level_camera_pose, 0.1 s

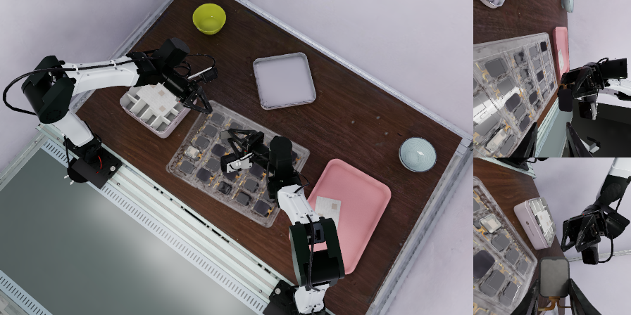R -13 1027 365, -77 23 60, 5 -91 40, 33. L -85 1015 441, 75 41 -52, 26 -90 -34, 32. Camera 1175, 0 96 28, 100 0 0
R497757341423523560505409540033 L479754360575541448526410466032

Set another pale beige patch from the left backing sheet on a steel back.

R495763345431538562513423562026 L465757365562566457544425450032
